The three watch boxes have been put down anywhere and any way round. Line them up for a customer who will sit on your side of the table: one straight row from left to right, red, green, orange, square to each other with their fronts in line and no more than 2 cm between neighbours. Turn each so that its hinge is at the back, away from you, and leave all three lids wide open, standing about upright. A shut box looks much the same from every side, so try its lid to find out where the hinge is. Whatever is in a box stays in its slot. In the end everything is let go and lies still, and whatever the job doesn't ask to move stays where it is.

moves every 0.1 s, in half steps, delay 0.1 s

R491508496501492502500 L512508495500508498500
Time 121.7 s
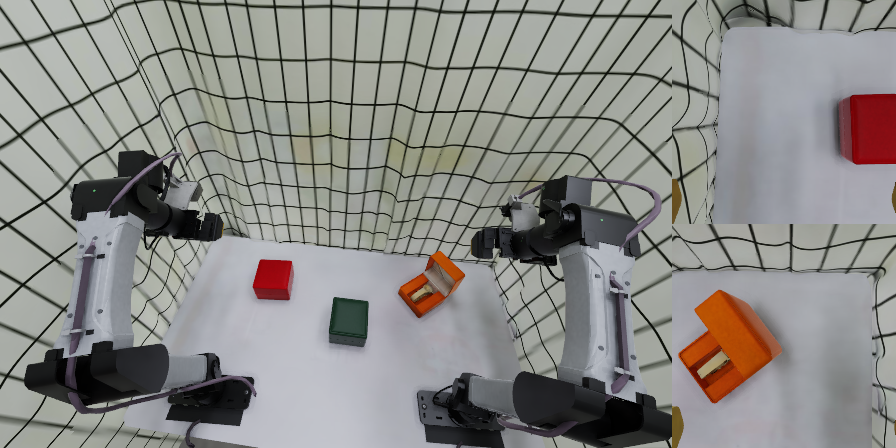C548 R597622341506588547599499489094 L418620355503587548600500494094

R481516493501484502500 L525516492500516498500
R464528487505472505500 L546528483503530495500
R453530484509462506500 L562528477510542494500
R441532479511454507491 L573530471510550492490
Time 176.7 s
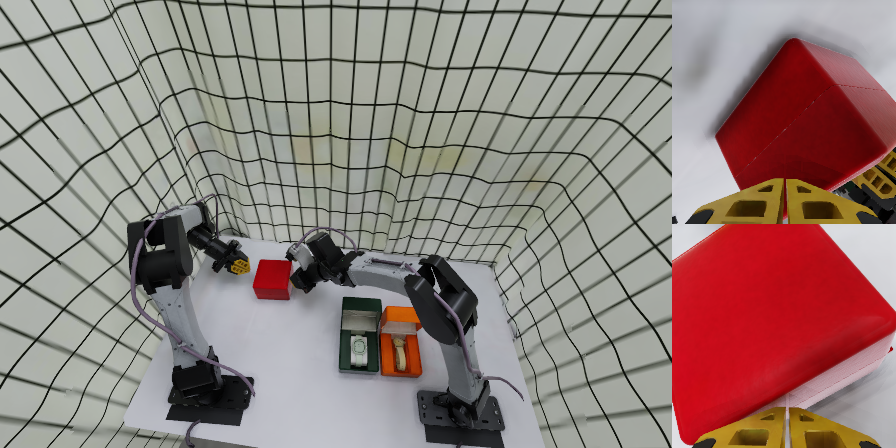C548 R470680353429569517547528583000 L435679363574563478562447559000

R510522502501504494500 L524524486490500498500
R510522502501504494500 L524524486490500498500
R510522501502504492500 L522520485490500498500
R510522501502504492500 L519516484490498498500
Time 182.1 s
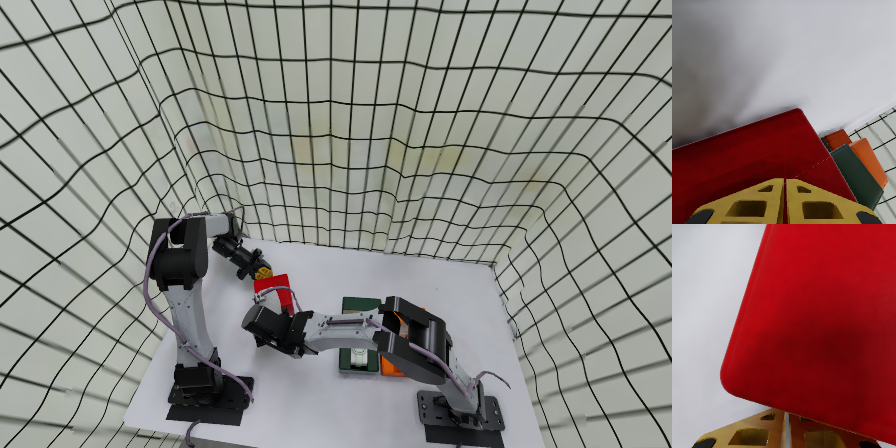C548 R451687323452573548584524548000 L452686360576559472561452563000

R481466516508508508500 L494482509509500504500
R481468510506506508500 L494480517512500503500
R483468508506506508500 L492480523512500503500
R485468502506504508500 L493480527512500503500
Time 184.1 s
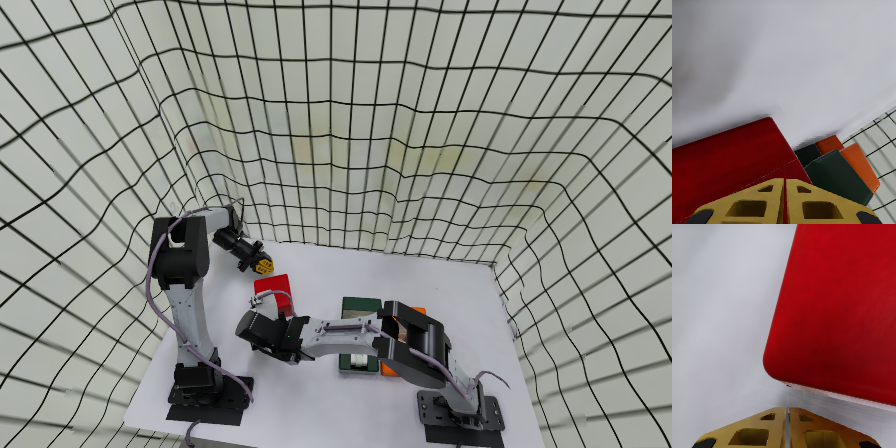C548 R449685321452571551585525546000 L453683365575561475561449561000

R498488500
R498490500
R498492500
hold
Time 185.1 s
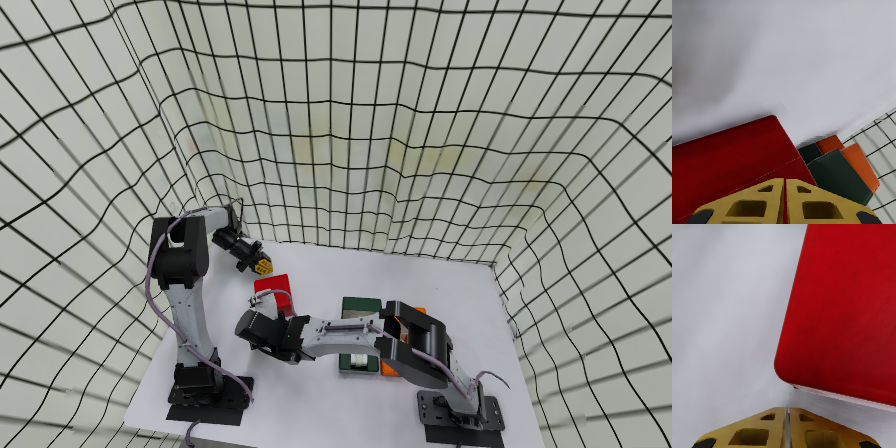C548 R449683321451570551585526546000 L451682365575561475560451563000

R528464478490482491500 L465450493482470508500
R540466496484476490500 L462448488479466511500
R546474499480468489500 L461444482476464512500
R559488513479464484500 L466452473472464513500
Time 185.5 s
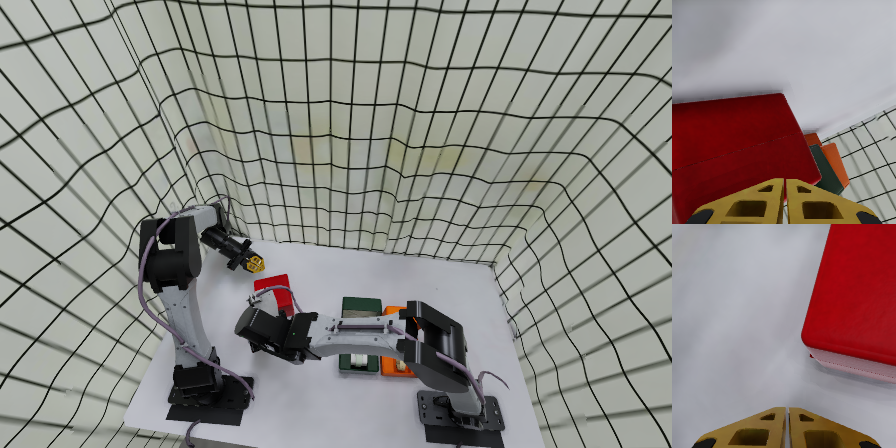C548 R452673317448573544582527551000 L445678364577560478551461577000

R566502515478460482500 L468462465467464514500
R572510516475458483500 L474470458465466516500
R576514519475456485500 L476474457463468517500
R554522508480464489500 L486480465472476513500
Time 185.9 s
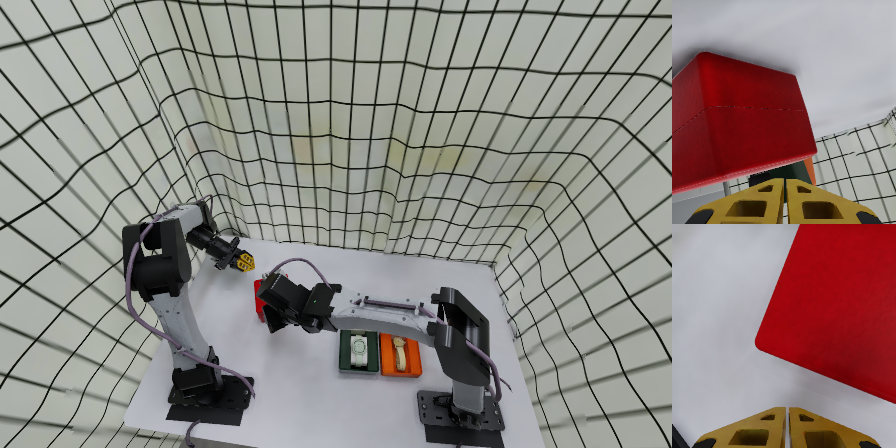C548 R462666323448579531576528558000 L439673360577562483538478590000

R549524510482464491500 L490484466473478516500
R555526518480464491500 L491486463471478515500
R546524514481466493500 L492486465474482514500
R543514536484468500500 L491488463471480515500
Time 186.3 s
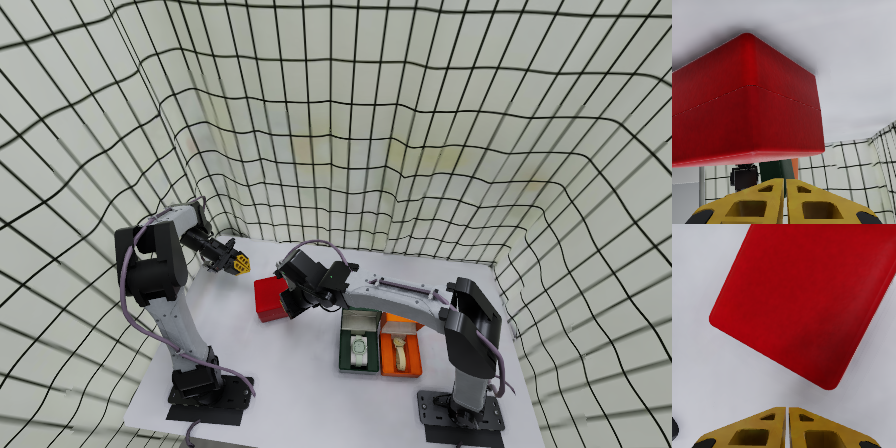C548 R472667329449584518571529565000 L437671357575564482529493595000

R537508542482464506500 L494490459468480519500
R523508533484466506500 L495490462473484518500
R518526542483466508500 L498492460472484522500
R517548539482464508500 L500496461470484521500
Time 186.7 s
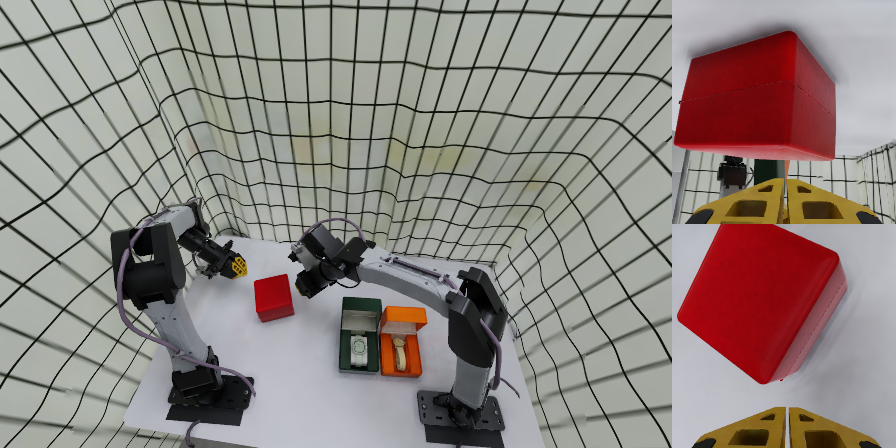C548 R479663338447584510565533569000 L435671354572566479522507597000

R512556526480466507500 L502496461472486520500
R511554523481466510500 L504500462472486520500
R503546519482468514500 L506500462472488520500
R500542516481468516500 L508500461472488520500
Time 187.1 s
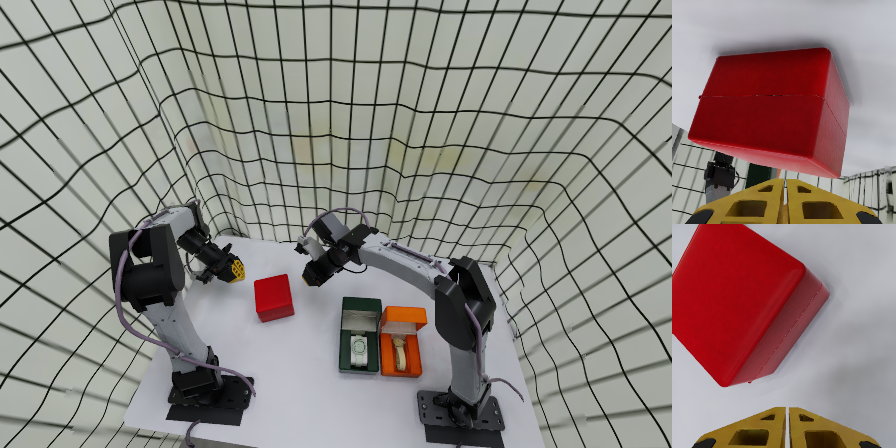C548 R482666346443582498554539575000 L434672350568569475512523596000

R500542506483476510500 L508498469480492515500
R499540504484478513500 L508498467480490515500
R497538503484478513500 L508500467480490515500
R497540503482478514500 L509500465480490515500
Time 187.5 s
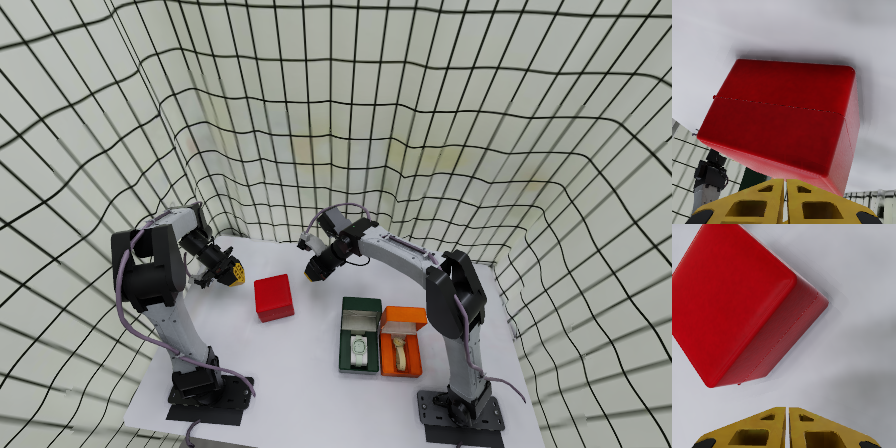C548 R483668349439579490545544578000 L434673347565570470505535594000

R501544504482480514500 L508500469480490513500
R501544504482482514500 L508500469480488513500
R500540502484482514500 L508502469480486513500
R498538500484482514500 L508502469482488512500
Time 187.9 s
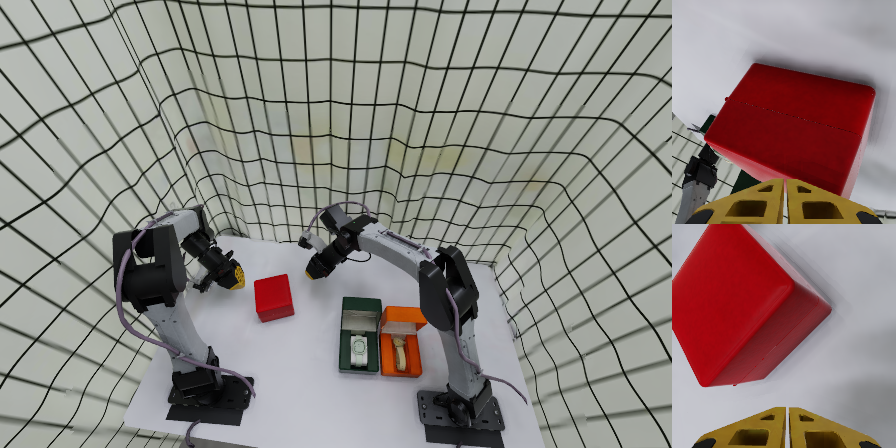C548 R483669352436575484537549579000 L434674345563570467498544590000

R499536496485486511500 L506498475489494510500
R500534494486490507500 L506496483496498507500
R500532492486492505500 L506494485
R502532492486494505500 L506494485
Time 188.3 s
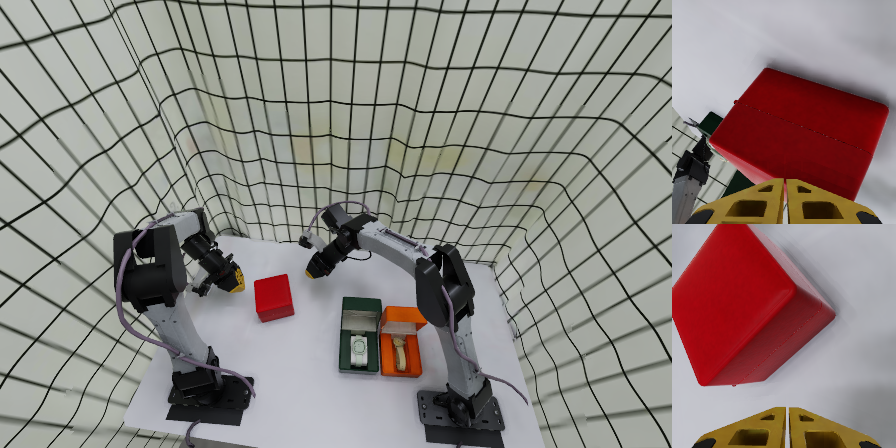C548 R482670352434572480532551580000 L434675343563570465493550586000

R502534492487494503500 L506494485
R502536492487496503500 L505494489
R503532495489496501500 L503498495
R503520495491498502500
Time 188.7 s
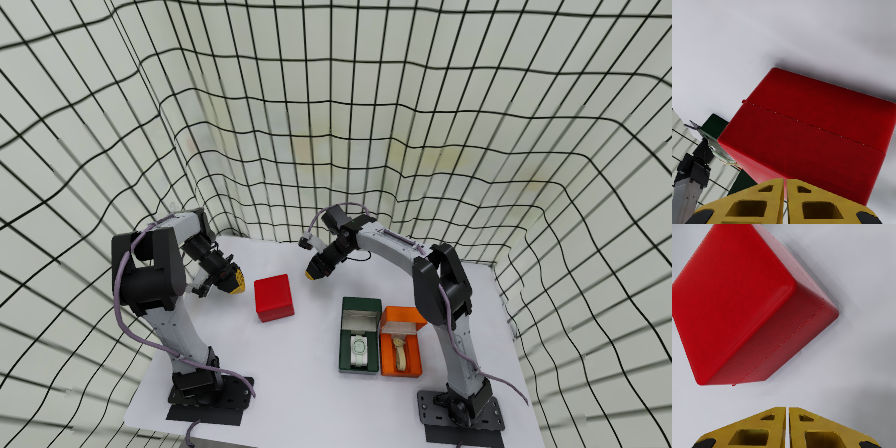C548 R482672352433571477530553579000 L435674342561571465492549587000

R501510494
R501506494
R503506497
R503508497
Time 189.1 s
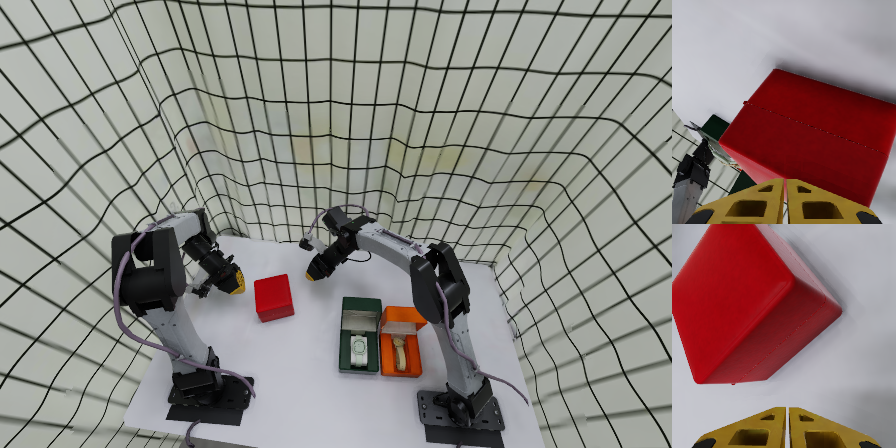C548 R482673352432569475528556578000 L435674341561571465492550586000

R503508497
R502508499
hold
hold
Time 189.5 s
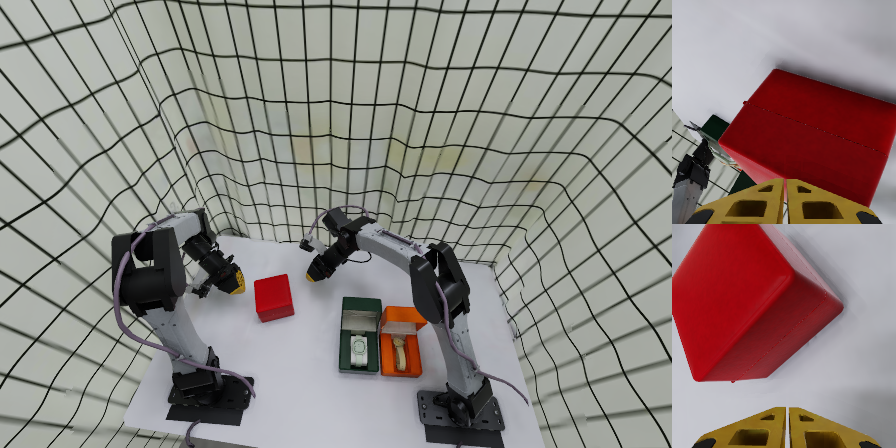C548 R483673351433569474528556578000 L435674341561571465492550586000

hold
R481508495 L504510499
R461514490 L511520499
R456522487 L515524500
R449526481 L516522500
R456524485 L518522503497496497500
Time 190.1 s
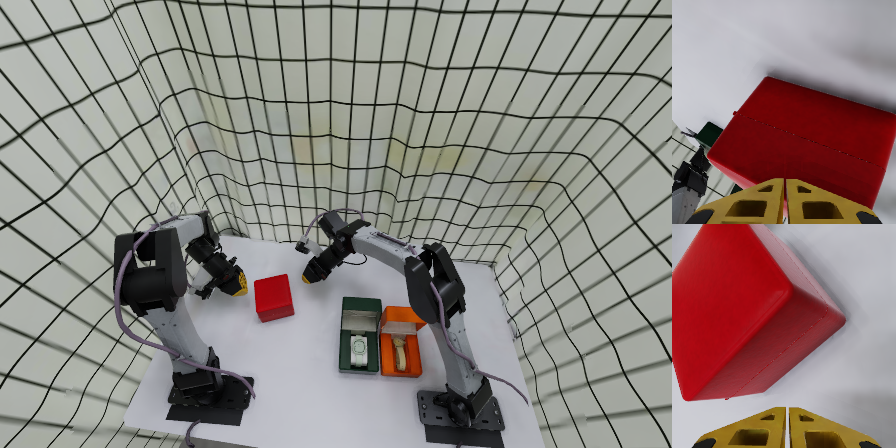C548 R478676351432569474527556578000 L437677341560572465493548588000

R467526492 L518524503495496497500
R474526497 L520522503493494496500
R478526496 L520522503493494496500
R481518493 L518516503491494494500
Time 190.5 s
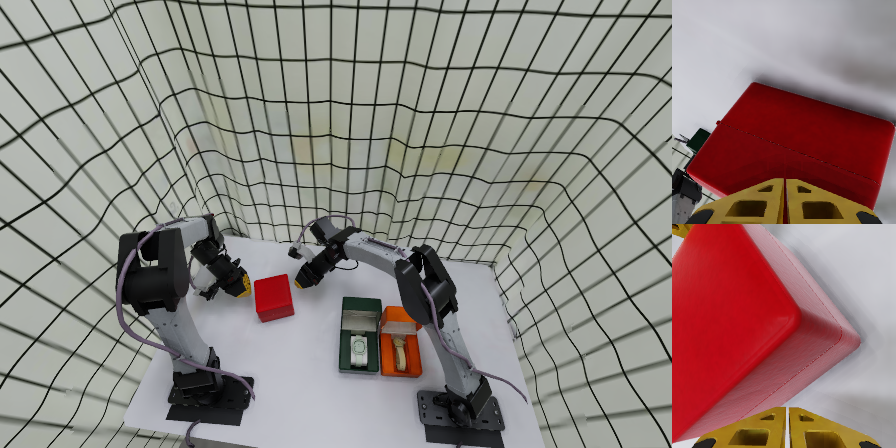C548 R474680349432568474527557578000 L438680342559573466493546588000

R484512492 L518512503491496494500
R485506492 L516510502491496494500
R484504496 L516510502491496496500
R484500496 L516510504491494494500
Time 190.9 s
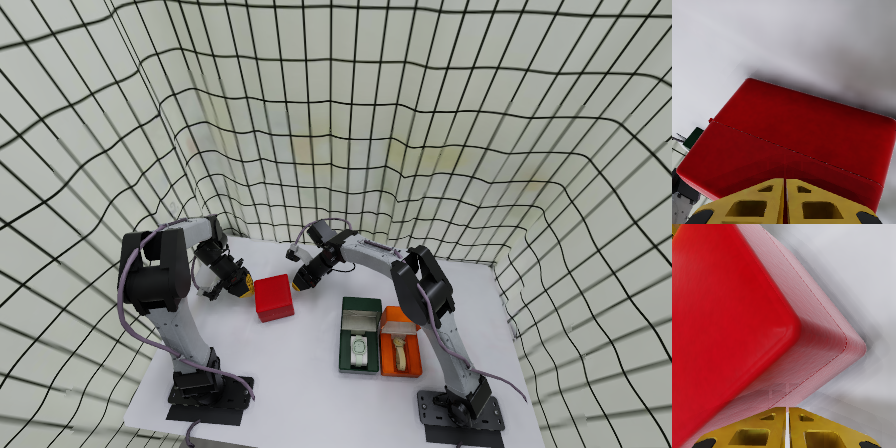C548 R472683348432568474528557577000 L440681342559573466493546588000

R483496496502500499500 L517508506492494492500
R481490493 L521506507494494490500
R479488493504498501500 L523504508495494488500
R479484493503498503500 L523502508495494486500
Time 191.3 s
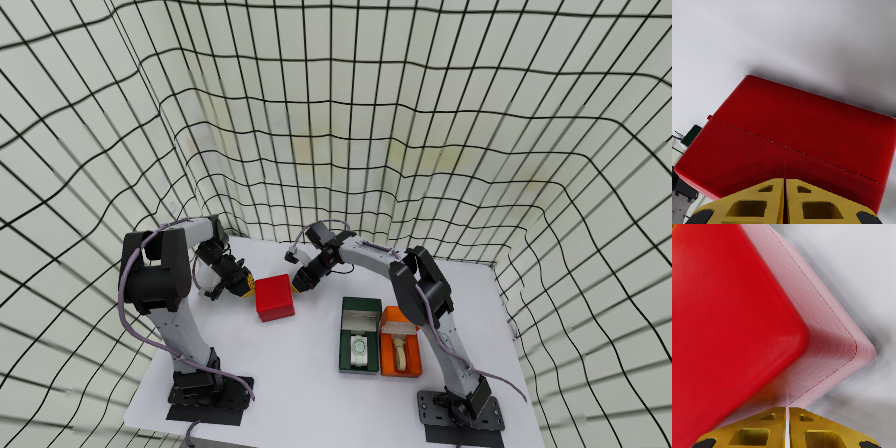C548 R471683347433569473528557577000 L441681342559573467492547588000

R476482490503496505500 L526500511496492484500
R476476490507494506500 L527496509500492484500
R476472490511492507500 L529492509504492484500
R476466490518488509500 L529486509512494485500
R476460488528484511500 L529478507520494485500
R477450484538480512500 L529466507529496485500
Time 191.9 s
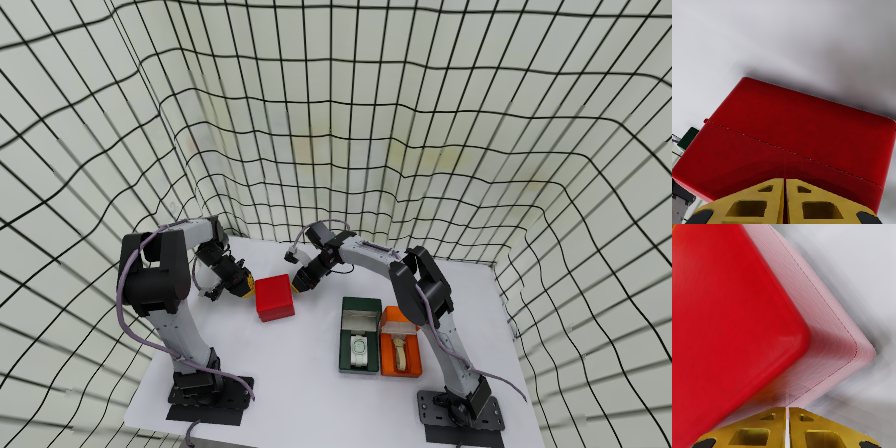C548 R471684348433569474527556578000 L441681342559575470492543590000

R479440476546478514500 L529456507537498485500
R479430470552478513500 L529452507541502486500
R480422464554476516500 L527454507541504486500
R481422462554478514500 L528458503541508484500
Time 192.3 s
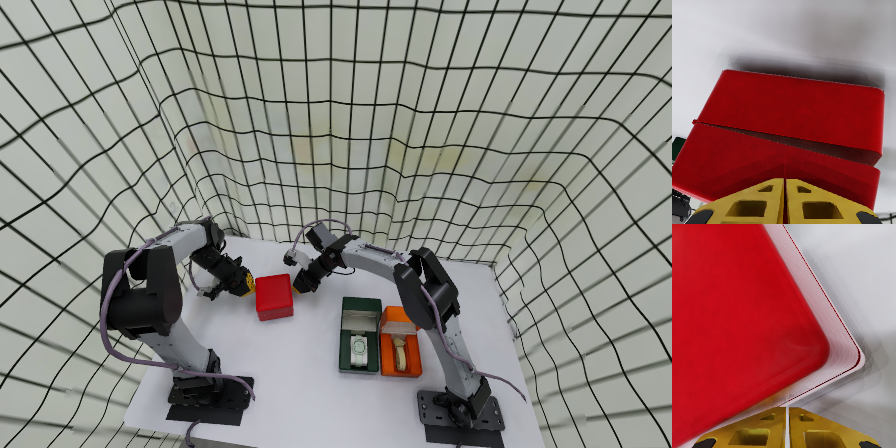C548 R471682347432571482519541589000 L442676343558580485491524597000

R479424462552478513500 L527462501541510484500
R479424460553478511500 L527464499541512484500
R477424459553478511500 L525466498541514484500
R478424457553478511500 L526468496541514484500
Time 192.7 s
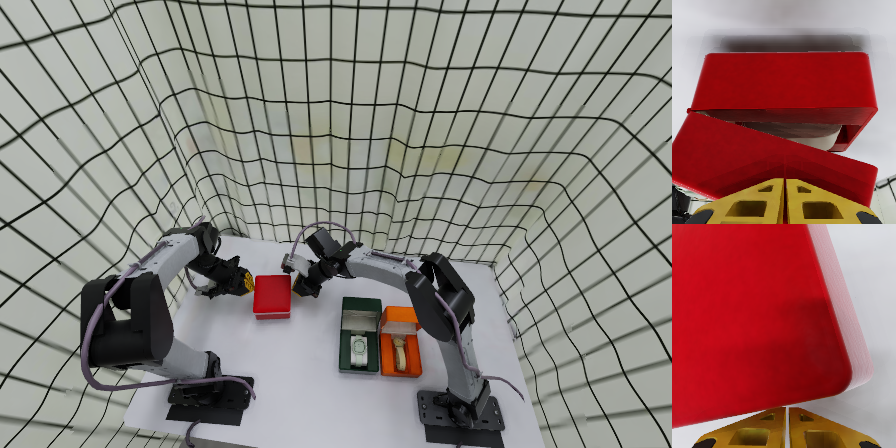C548 R472679344432573494511519598000 L442672342557582501495502600000

R476422457555480512500 L524468494541516484500
R475422454553480509500 L523468491542516482500
R473422452554480508500 L521468491542516480500
R471422453554480508500 L521470491542518480500
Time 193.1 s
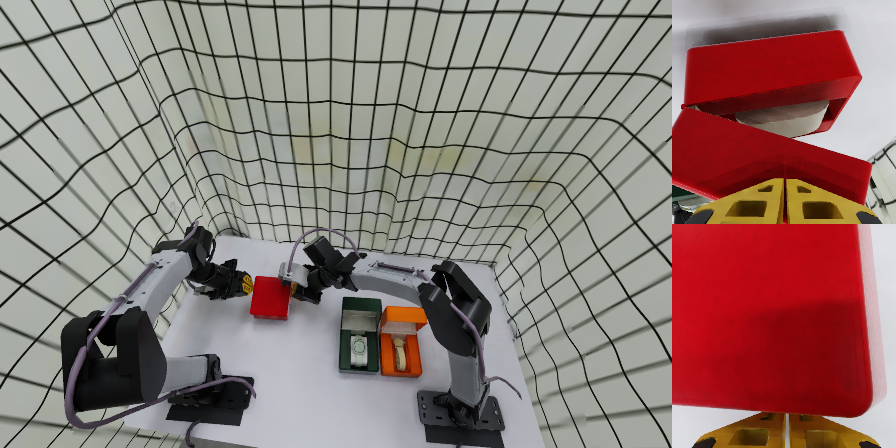C548 R472676340433574506504495600000 L442669341556581516501479598000

R471424453554480508500 L521470491542518480500
R469424453552480505500 L519470490543520478500
R467426452552480505500 L519470488543520478500
R464426454552480505500 L518472486545520478500
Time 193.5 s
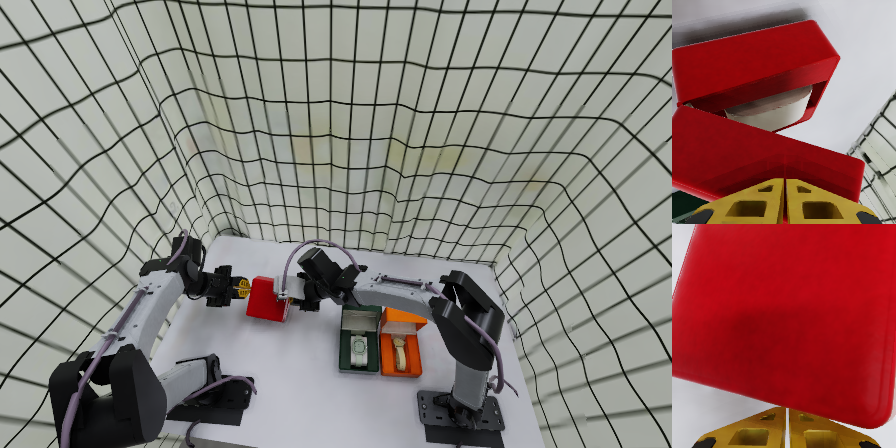C548 R471674335435574519496472596000 L441667339558576531505459591000

R466428456553482503500 L519472484547522477500
R466430456553482503500 L519472482547522477500
R465432458551482501500 L519472482547522477500
R468434463547482502500 L521474483543522476500
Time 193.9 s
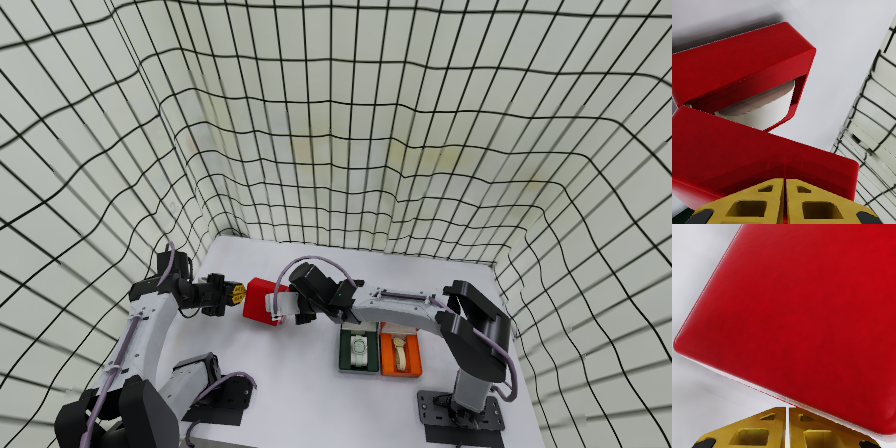C548 R469672330438572531487452586000 L439666337559567544508440580000

R468438465543482503500 L522474485541522477500
R471442468534484505500 L525474490535520478500
R473446468527486507500 L525476490530518479500
R478452474518490509500 L524480494522516479500
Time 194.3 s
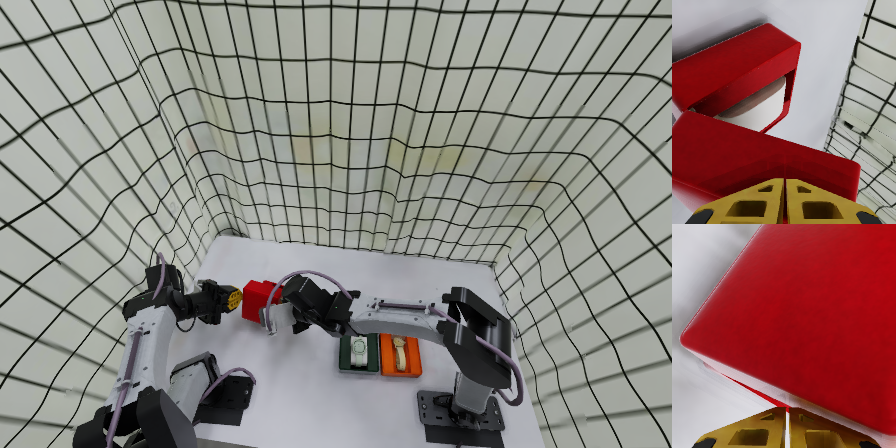C548 R468671328440569540479438576000 L437666335561560552511429569000

R481458479512492509500 L523482498517514482500
R488462482508494508500 L516484500512510485500
R496466484507496506500 L510486502508508485500
R496466484504496507500 L510486502506508485500
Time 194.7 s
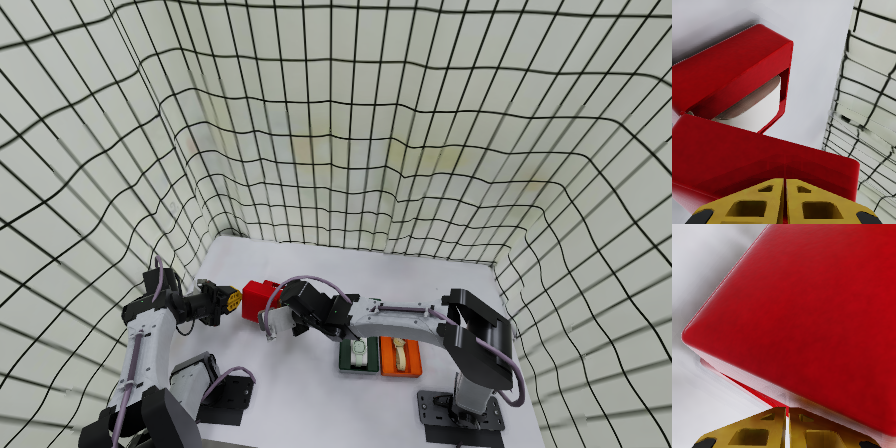C548 R468671328440568542476435572000 L437666335563557554512425565000

R500464484504498507500 L505486503506508485500
R506462485504498507500 L499486506505506487500
R508460484506498510500 L491486510506504491500
R510456486506500510500 L488482514510504494500
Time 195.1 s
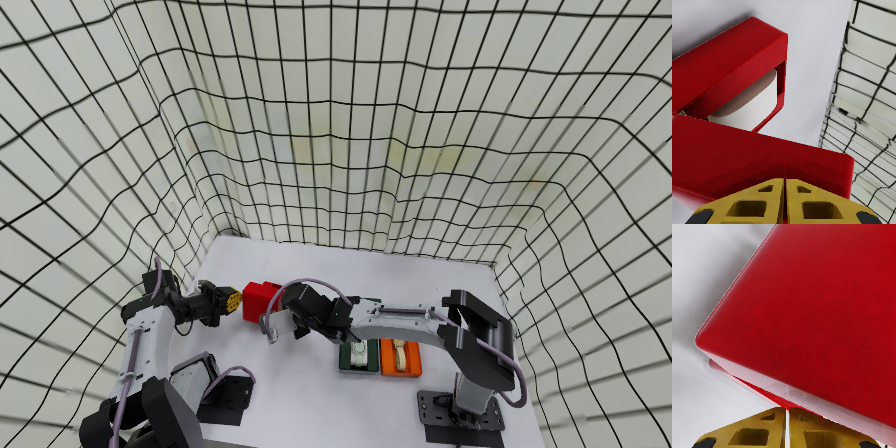C548 R469672326440569541475435572000 L438666334566554552511425565000

R511456488506500510500 L483480516509504496500
R507458489506500510500 L483478516509504498500
R502460492504500509500 L487476517511504499500
R500460494504500507500 L492476516513502499500
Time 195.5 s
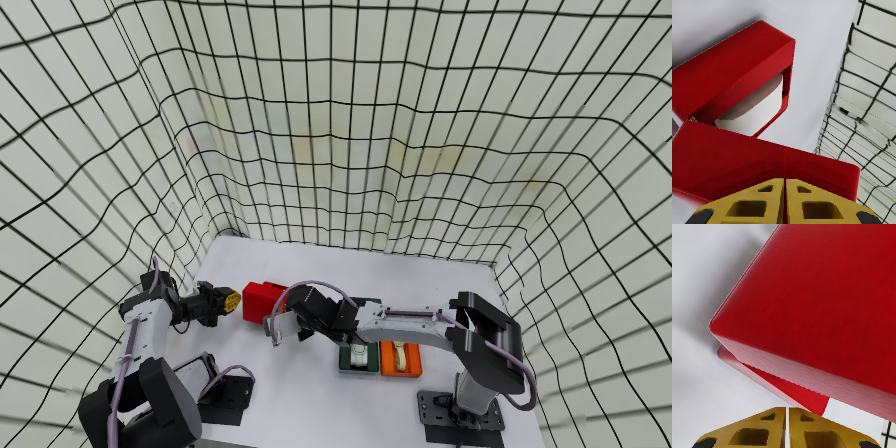C548 R471672325440569541475435572000 L436667335567554551510426566000

R497460495504500507500 L494478515511502499500
R497458495504500509500 L495478513509500496500
R497458495504500509500 L495478513509500496500
R497466495504500507500 L495482511507500498500
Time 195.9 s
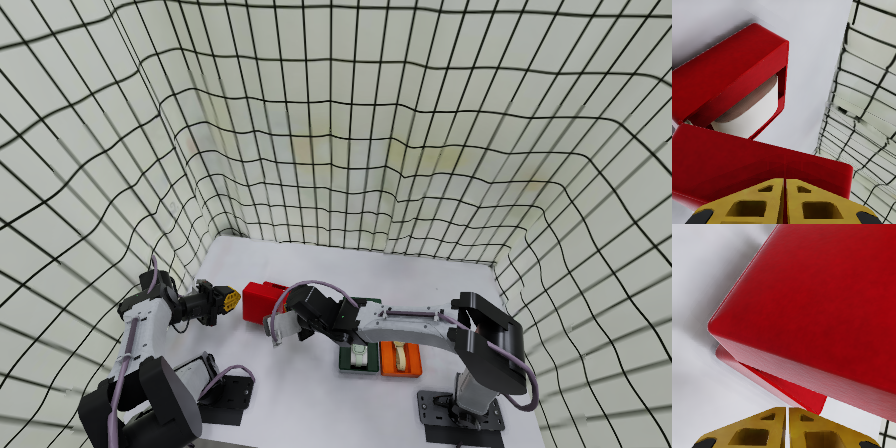C548 R471670325439568541476434571000 L436666335567553552510424564000

R499480496 L498488508
R500496500 L499494504
hold
hold
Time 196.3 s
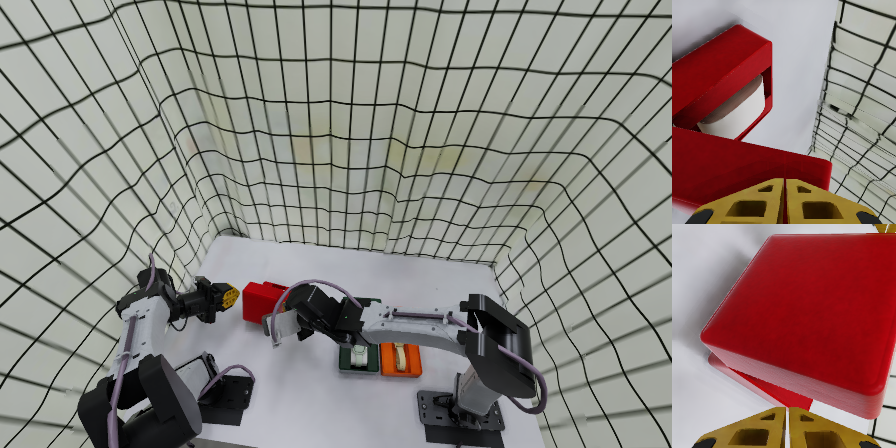C548 R470667324437565542477433570000 L435664337568551553510422562000

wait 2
R518486509498506500500 L494486500495500503500
R536470513494510499500 L489472501490498508500
R555458528489518501500 L485472502488498515500
R561448543486524505500 L484482500482496520500
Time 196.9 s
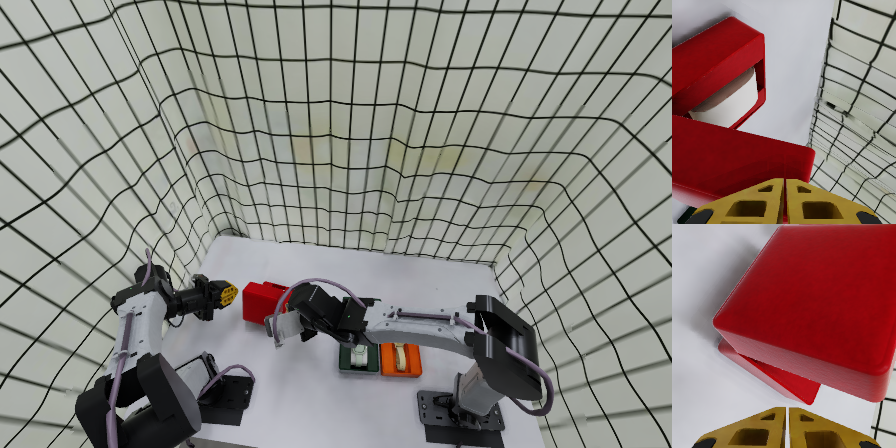C548 R474665323440568541476435572000 L435660337567552552510424564000

R560454548484526504500 L484492496478496521500
R558458548482526506508 L487496495474494522500
R554454549482528508508 L487498493471492524500
R550450548483526510507 L487502493471492524500
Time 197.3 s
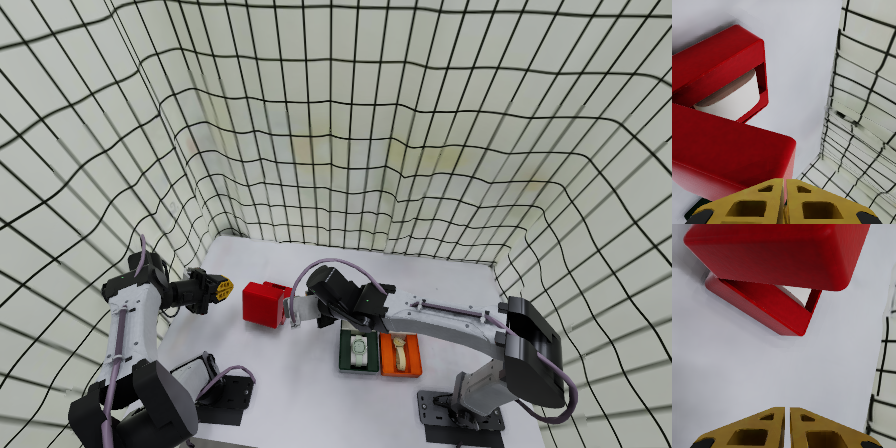C548 R487661330449574544484442580003 L433656337562562548516430570000

R550450546485528511517 L488504491471490524514
R555454545483528510517 L488504491471490526511
R551460542483526510508 L490504491471490526507
R553462544483526510518 L491504494471488526519
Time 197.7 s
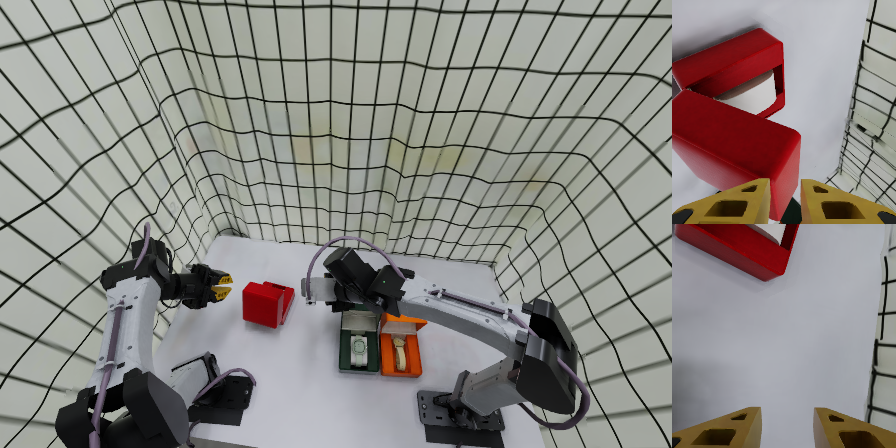C548 R499657336457579544496449586022 L433653336555573541522440577012

R555464543483528508517 L496506493468488527519
R552468540483526508508 L495506495471488526509
R554470541485526509518 L501506496471488526522
R558476540484526506518 L505506497469488525522
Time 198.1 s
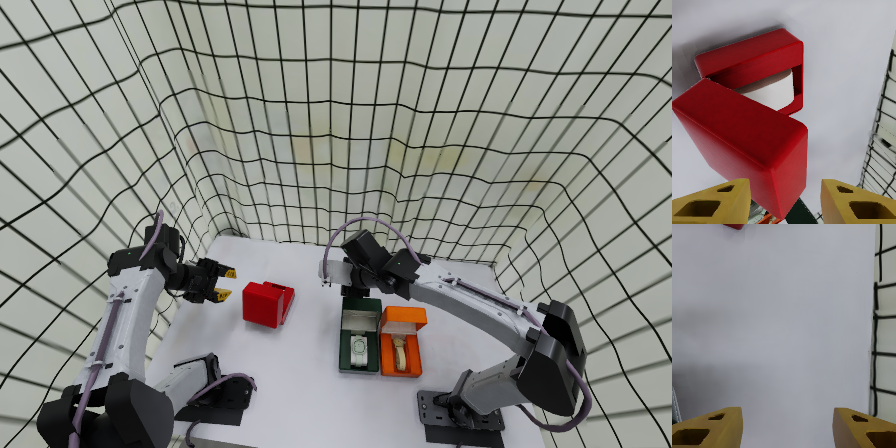C548 R509656341464583543508457590039 L435652336548582533526451583030

R555478537484524506509 L507506498471488524510
R554482539484524504520 L510506501471486524520
R558490542484526504519 L515504500469486523520
R558498542485524502509 L516504502472486522510
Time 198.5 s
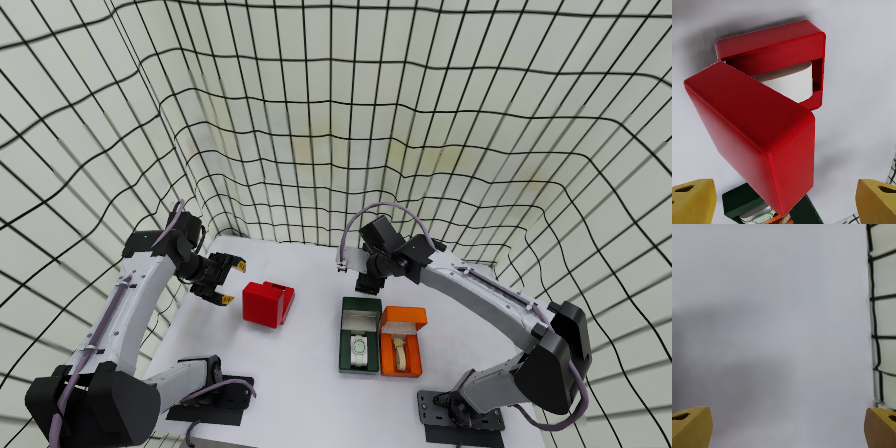C548 R520654346471587540520465591067 L439651336541589521530466589062

R559510542482524499518 L516506502474486522519
R560520540480522497518 L516506500473486524519
R562526541481520495509 L518504501473488524509
R563530537481518493500 L516506502475486525505
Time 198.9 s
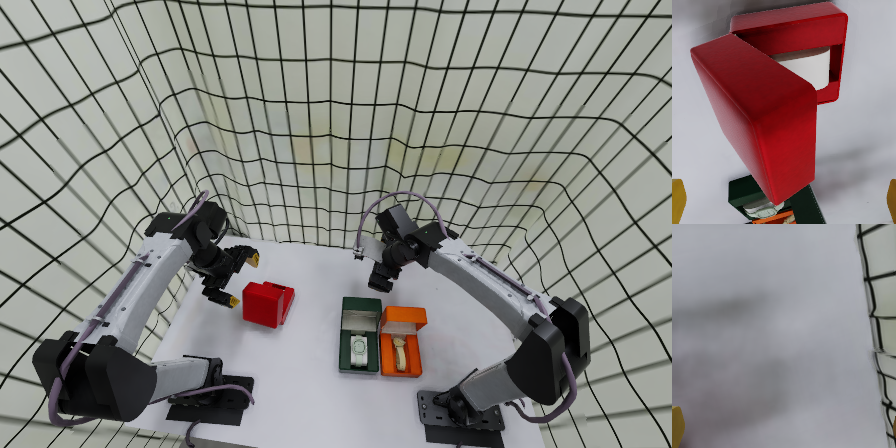C548 R534655352481592535534473590093 L445651336534594505531483594090

R558530533481514493500 L514508503480486524505
R548528529485510494500 L510508502482488522500
R539524526487506495500 L506506501486488521500
R524516520492502498500 L500506502491490518500
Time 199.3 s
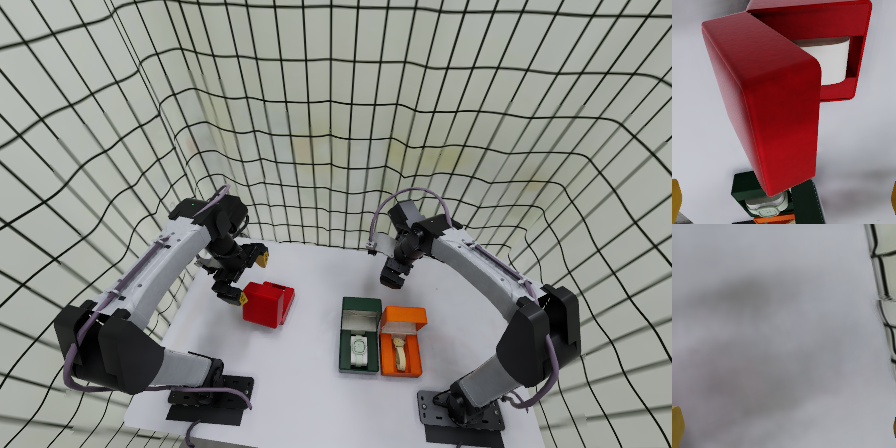C548 R545660355489596527542480589093 L450651336527596495529497596094

R520514518492502498500 L498510500494492517500
R519512515492502498500 L496512499494494517500
R519516513493502496500 L497514497494494515500
R517514515495502497500 L496514499494494515500
